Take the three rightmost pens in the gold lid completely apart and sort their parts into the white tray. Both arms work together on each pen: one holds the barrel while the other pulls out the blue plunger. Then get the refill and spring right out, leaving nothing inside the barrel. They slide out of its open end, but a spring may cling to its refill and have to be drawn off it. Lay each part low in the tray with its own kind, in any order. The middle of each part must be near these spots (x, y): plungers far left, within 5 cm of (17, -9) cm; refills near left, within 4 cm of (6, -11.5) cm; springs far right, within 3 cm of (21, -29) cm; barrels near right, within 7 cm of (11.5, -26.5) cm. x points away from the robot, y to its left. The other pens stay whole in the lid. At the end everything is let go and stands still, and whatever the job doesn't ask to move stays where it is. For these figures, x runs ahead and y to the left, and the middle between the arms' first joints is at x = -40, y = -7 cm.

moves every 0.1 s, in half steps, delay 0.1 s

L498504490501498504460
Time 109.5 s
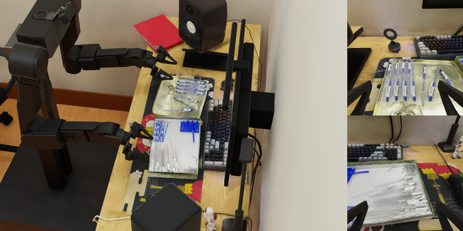C547 R479909583591538484483499401099e359905594 L504904692593532483482500402099e388906724

L496506478500498508460
L494514448500494518460
L492518422500492529460
L491522384495490538471
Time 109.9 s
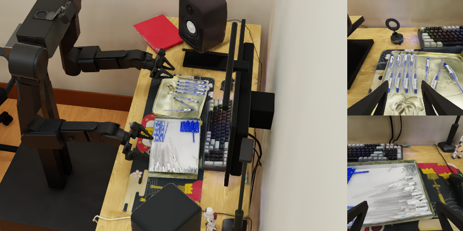C547 R479909583591538484483499401099e359905594 L502909687588546490488501401034e390906717

L488530372499486543487e557502399
L488536368497488544500e562496414
L490534382502494538500
L492538412499496527500
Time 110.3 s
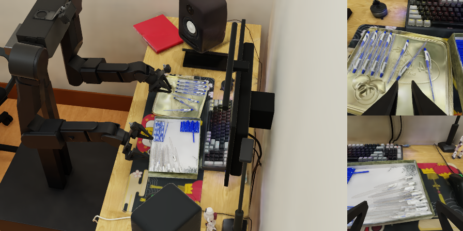C547 R479909583591538484483499401099e359905594 L499917668570571501501501400020e398907701

L494540428498498519500e535492472
L494538458502500510500e535496509
L505528474504506501500
L505520495
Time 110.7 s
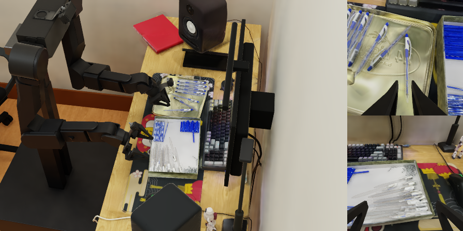C547 R479909583591538484483499401099e359905594 L498923657564576501502500400020e404905695

L501514494e526498529
L503506493e534498536
L508500500505504497500
L506498499
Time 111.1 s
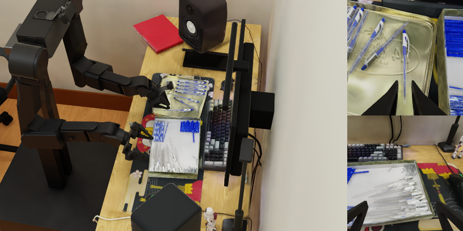C547 R479909583591538484483499401099e359905594 L498925657564577502502500400020e407905699

L503496495e512498510
L503496495e512498510
L505496497
L504498501
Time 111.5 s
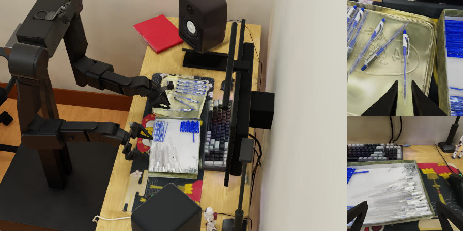C547 R479909583591538484483499401099e359905594 L498925656564577501502500400020e408905700

hold
hold
hold
hold
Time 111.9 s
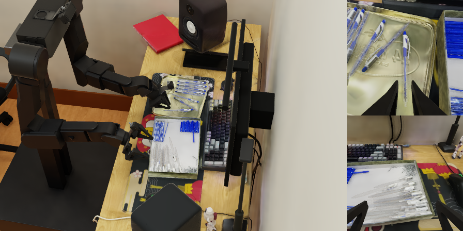C547 R479909583591538484483499401099e359905594 L498925656564577501502500400020e408905700

hold
L502510498
L504520497
L502528498
L502528498500498500500e520496516
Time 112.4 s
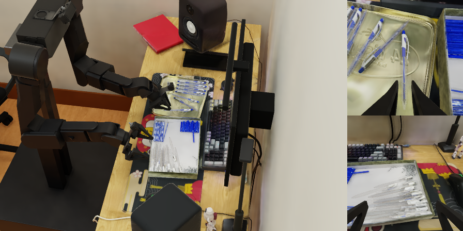C547 R479909583591538484483499401099e359905594 L499928655565576501501500400020e409905701

L500522500e523496522
L505514503506502499500
L500508502
L497508496
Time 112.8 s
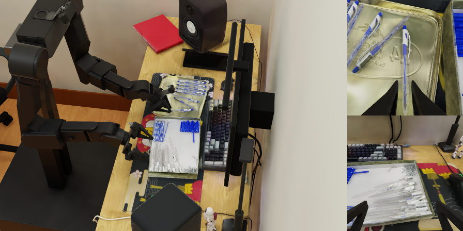C547 R479909583591538484483499401099e359905594 L499931656565576502502500400020e412904704

L497508496e512498510
L495508497e512498510
L498506498
L496506501
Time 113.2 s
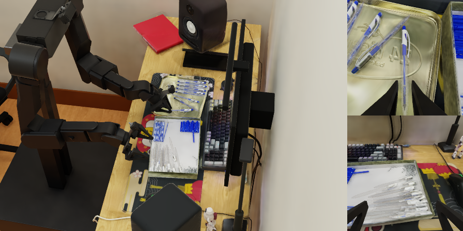C547 R479909583591538484483499401099e359905594 L499931655565576502503500400020e413904704

L496506501
L496506501
L496506501
L496506499
L496504501
L498504498
L498504500
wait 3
R503500505496492501460 L498502498500500500480
R505500513494486501460 L498502498500500500480
R508502521486470503460 L498500498500502500492
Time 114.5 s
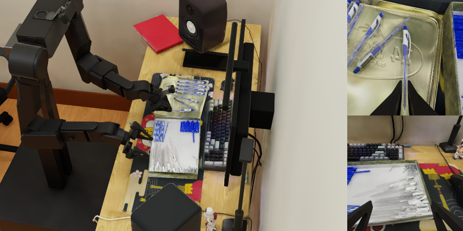C547 R479909584591538487487498401066e359905591 L499931656565576502503500400008e414904705

R514504530482458504460 L498500500500500500493e515496513
R520504527476454503472 L498488498500500500493e520494516
R520504529478454502487 L500476500502504500493
R519506535478454504500 L502448500
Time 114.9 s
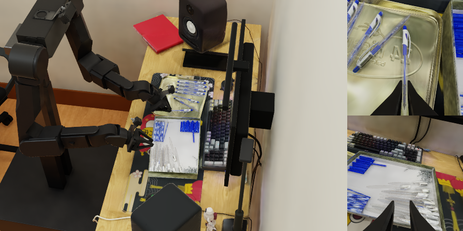C547 R482909592591540512520484403021e362901578 L498931655563578502503501400008e416903706

R519506531478454504500 L506424499499506494493
R521506533478454504500 L514418497500524490493
R520508527478454504500 L522414498505540483493
R520508529478454504500 L517434505509556484493e548474598
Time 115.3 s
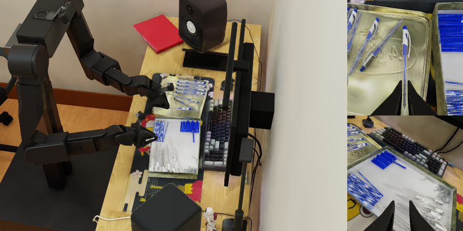C547 R485909601582545536551472419021e372895565 L498922655562578496487505401008e420901714

R520508527478456504500 L512448500511568484493e551464610
R520508527478456502500 L516452507512570479493
R520508527476454505500 L513454502511570482493
R519512525475456505500 L512456498510570480493
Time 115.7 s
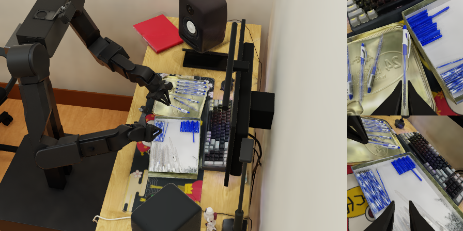C547 R488910610565553555576464446021e386888556 L498919654557577471441514421008e429894732

R523508524476456503500 L512460498508570480493
R520510529480462504500 L510464500506568480493
R520512527480468504500 L511472502506568480493
R517512535488478502500 L511480504506568480493
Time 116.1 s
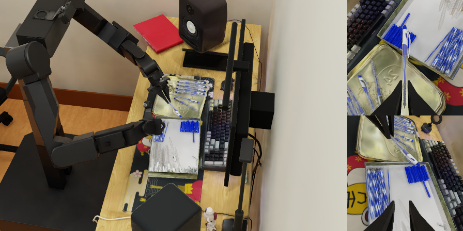C547 R491911615547562562588459475021e401881554 L497915652544572446411526462008e440882746

R515510546496488503500 L513484505506566480493
R510510547 L513486505505558483493
R507508535 L513488505505550483493
R506504519 L509490502504536487493e529468500
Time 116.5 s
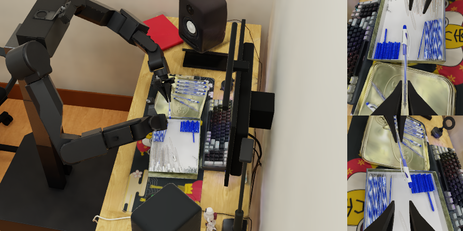C547 R493912623543564564589460481021e407880556 L498914652524570433408538507008e449870751

R507502513 L506488501502524491493e518480498
R504502511 L503486495499516494493
R504500511 L507480493497510495493
R504500507 L502482491497508495493
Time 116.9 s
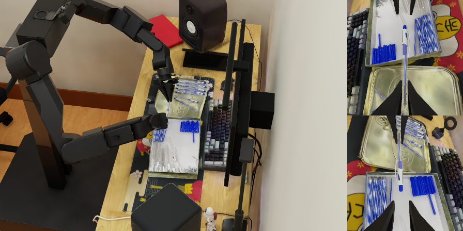C547 R493913624543564564589460481021e408880557 L499914653519570431409539516008e452867751

R504500507 L501488494499506496493
R504500507 L499488494
R504500507 L501484494
R503500505 L500482490497504496493
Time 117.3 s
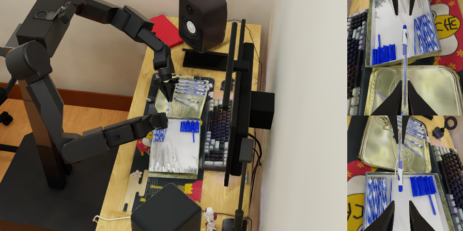C547 R493913625543564564589460481021e408880557 L499914653518571432410539517008e453866750

L498486492
L497490495
L495496497
hold
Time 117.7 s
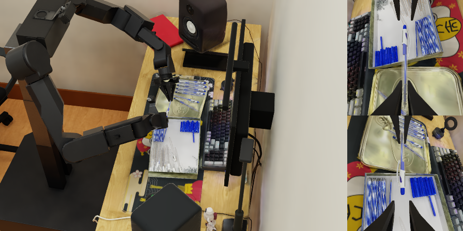C547 R494913625543564564589460481021e409880558 L499913652518570431410541517008e453866750

hold
hold
R501498506
R503498514
R504498518
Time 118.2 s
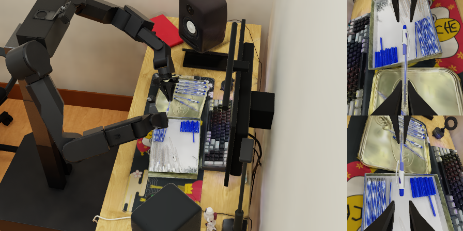C547 R494913626543564564589459481021e409881558 L499913652518570431410541518008e453866750

R504498518
R502500510
R501500506
hold
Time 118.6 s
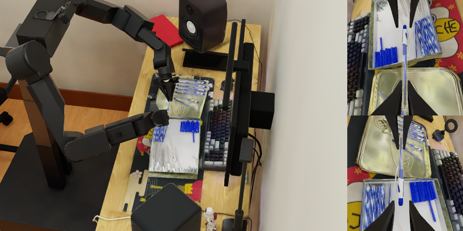C547 R494913628543564564589459481021e410881560 L499913652518570431410541518008e453866750

R500500502
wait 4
R500498500500500500479
R500498500500500500479
R500498502500500500491
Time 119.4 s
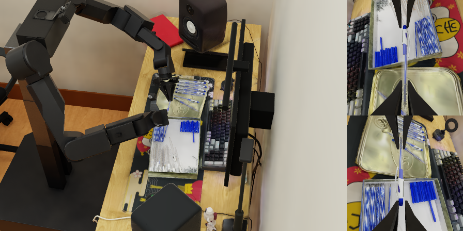C547 R494913628543564564589459481004e410881560 L499913652518570431410541517008e453866750

hold
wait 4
R498498492 L500500502
R497498484 L501500506
R492502463 L504500518
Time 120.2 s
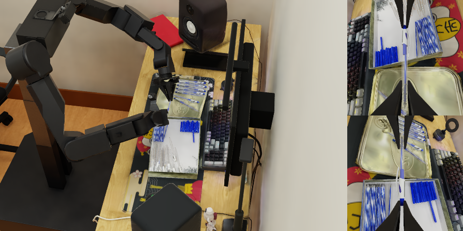C547 R494913629542564564590460481004e410881559 L499912653518570431410541518008e453865751

R489504445 L506500529
R491506435 L509502537
R493508434494504501496 L514504540
R495506456 L509502525
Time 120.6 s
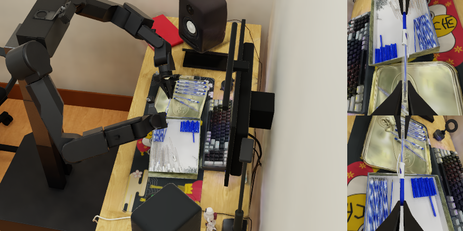C547 R492912622542563565590460482004e408879556 L499912657517570431410541518008e452864753

R498504468 L507502515
R497506476 L506502511
R497506476 L508502511
R497506476 L506502509
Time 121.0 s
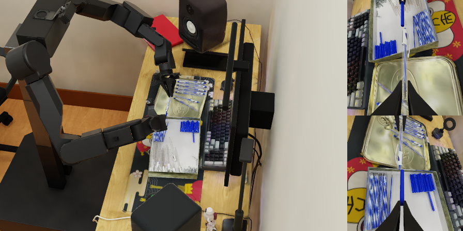C547 R492912621542563565590460482004e407879554 L499913659517570431411541519008e452863755

R498506478 L507502505
R498506480 L507502505
R498508480 L505502505
R499506484 L503500504
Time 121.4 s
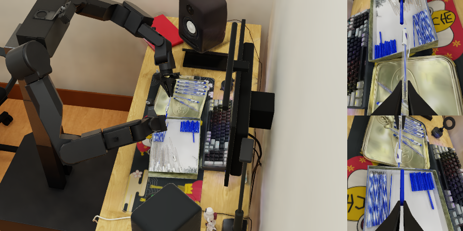C547 R492912619542564565589459481004e407878554 L499913659517570431411541519008e452863755

R498504492 L503502504
R497504496
R498504498
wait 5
R511506502498504502496 L496502513
R523510502499506504496 L495506526
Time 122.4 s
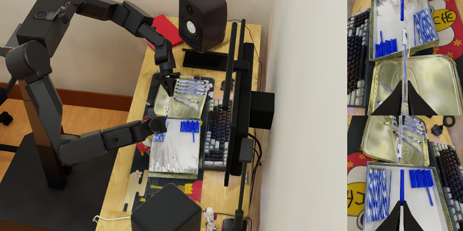C547 R493913617543565563589459481004e408878554 L500912660518570431411541518008e451863757

R556518513502514512496 L486516552502496500493
R585520526505520515496 L473526567504494501493
R596522542509520516496 L462534544511492502493
R588532533506518521496 L466534513514488499493
